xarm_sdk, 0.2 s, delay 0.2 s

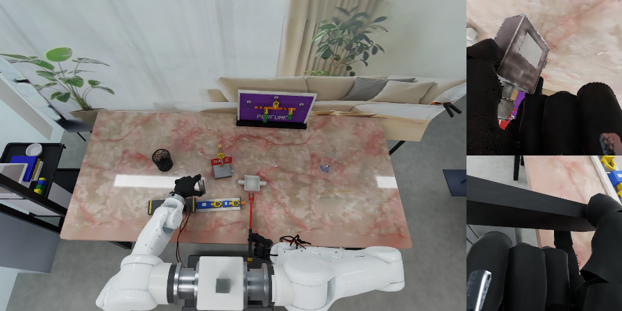R 201 -101 67, 75 65 -14, 23 -6 97, 24, tips 2 -135 190, 11 -162 183, -26 -133 97, -14 -131 88, 7 -125 77. L 421 136 90, 15 -55 -82, 97 25 1, 48, tips -56 119 195, -43 168 190, -41 124 94, -31 125 85, -12 122 85. Camera -35 -34 1326, 45 1 -89, 2 -100 0
right.set_servo_cartesian([201.1, -100.5, 67.1, 98.0, -11.5, 129.3])
right.set_gripper_position(229)
right.move_thumb(1.7, -135.3, 190.0)
right.move_index(10.6, -162.0, 183.2)
right.move_middle(-26.1, -133.1, 96.6)
right.move_ring(-13.7, -130.7, 87.8)
right.move_little(7.4, -125.1, 77.0)
left.set_servo_cartesian([421.4, 136.3, 89.5, 179.5, 34.7, 104.0])
left.set_gripper_position(446)
left.move_thumb(-55.7, 118.8, 195.0)
left.move_index(-43.1, 168.1, 190.1)
left.move_middle(-40.7, 123.6, 93.5)
left.move_ring(-30.6, 125.4, 85.0)
left.move_little(-12.0, 122.5, 84.5)

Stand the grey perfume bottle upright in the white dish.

right.set_servo_cartesian([201.1, -100.6, 67.0, 97.9, -11.5, 129.3])
right.set_gripper_position(0)
right.move_thumb(1.4, -135.7, 189.9)
right.move_index(10.4, -162.5, 183.4)
left.set_servo_cartesian([405.7, 17.3, 94.0, 179.2, 34.9, 89.8])
left.set_gripper_position(1)
left.move_thumb(-55.8, 118.7, 195.1)
